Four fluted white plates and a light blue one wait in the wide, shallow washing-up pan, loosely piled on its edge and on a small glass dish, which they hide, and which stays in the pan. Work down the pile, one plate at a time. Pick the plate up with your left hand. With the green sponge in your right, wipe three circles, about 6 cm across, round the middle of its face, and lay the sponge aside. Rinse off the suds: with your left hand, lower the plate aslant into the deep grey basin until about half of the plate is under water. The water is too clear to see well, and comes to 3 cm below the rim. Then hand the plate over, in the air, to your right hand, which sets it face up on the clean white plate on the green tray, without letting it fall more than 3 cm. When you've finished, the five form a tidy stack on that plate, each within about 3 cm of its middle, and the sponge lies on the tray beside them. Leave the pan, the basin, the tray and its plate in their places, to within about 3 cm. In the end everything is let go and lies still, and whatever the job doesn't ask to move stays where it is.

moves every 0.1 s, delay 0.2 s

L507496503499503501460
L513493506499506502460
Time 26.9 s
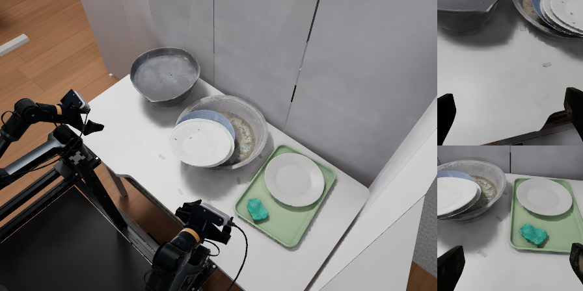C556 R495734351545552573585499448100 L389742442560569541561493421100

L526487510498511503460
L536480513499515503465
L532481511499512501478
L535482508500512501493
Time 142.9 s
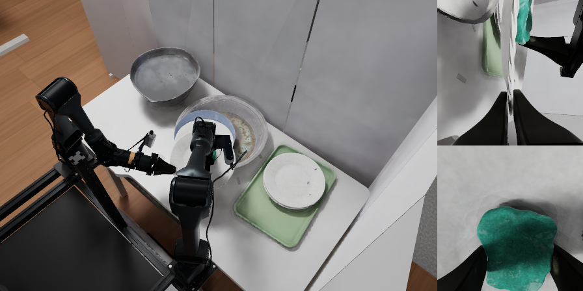C556 R482761412494597522514523404056 L460760398594532490530406483006

R496504473503500501490 L502499505
R508506472 L502499507
R521506480 L502499507499497499496
R531505487 L502499506499497500496
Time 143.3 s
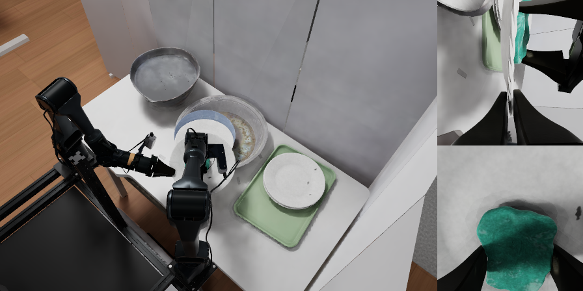C556 R478762405494596526513527405056 L459760397594532487529406480006

R534502502 L501499506498497500496
R533498513 L501499504
R522493526
R513489536
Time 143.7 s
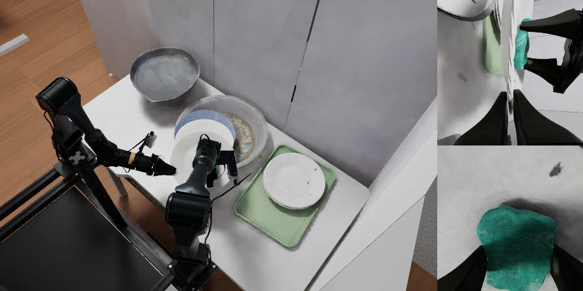C556 R487763402493596526513527404056 L460760398594532490530406481006

R499486539503500499490 L498500496
R489483540505500498490 L498501493
R476484532506501498490 L497501491501504500496
R465485523505501499490 L497501492502504500496
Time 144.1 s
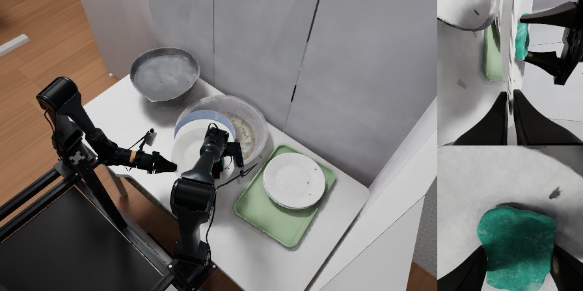C556 R490763408491597521514522403056 L461759401595531493530406485006

R463490507505501500490 L498501494502503500496
R463494495504501501490 L500501498
R473499482504500501490
R480502474504500501490 L502500503
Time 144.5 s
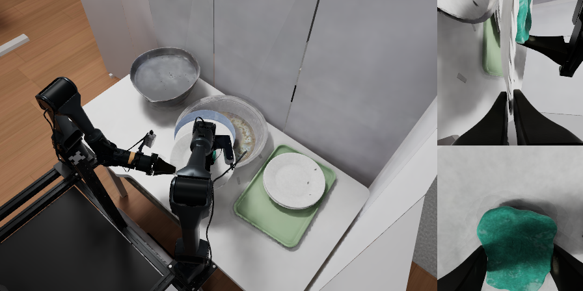C556 R482761412494597522514523404056 L460759399594532490530406483006

R495505472 L502500505
R507507471 L502500506
R521507479 L502500506
R530507486 L502500506
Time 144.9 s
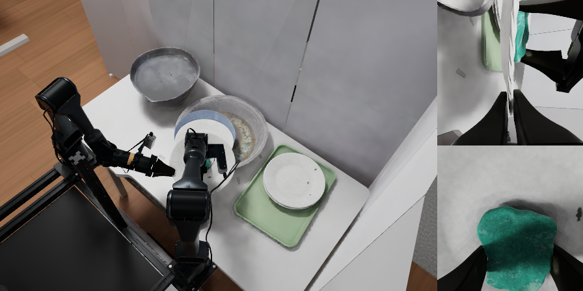C556 R478762405494596527513528405056 L459759397594532487529406481006

R533503502 L502499506
R532498514 L501499504
R521497514
R512494520
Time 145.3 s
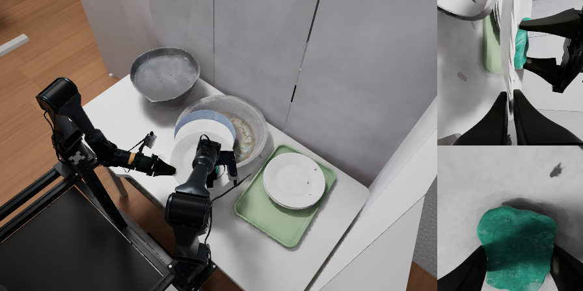C556 R487764402493596527513528405056 L460760398594532490529406481006

R508492524 L499500497
R508490528502500498490 L499500496
R507490524504500497490 L498500494
R503489523505500497490 L498500493500503500496
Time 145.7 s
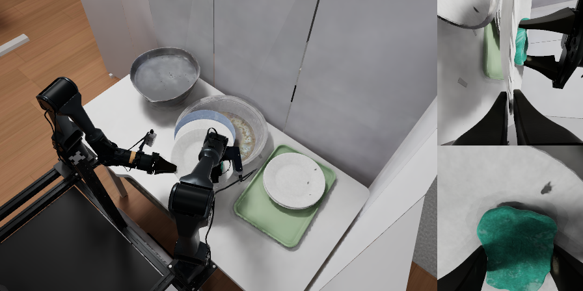C556 R490764405490597522513523404056 L461759401595531492530406483006

R498489522505500498490 L498501493500503501496
R496489522505500498490 L498501493501503501496
R494488521506500499490 L498501494501503501496
R493488520506501499490 L498501495501503501496
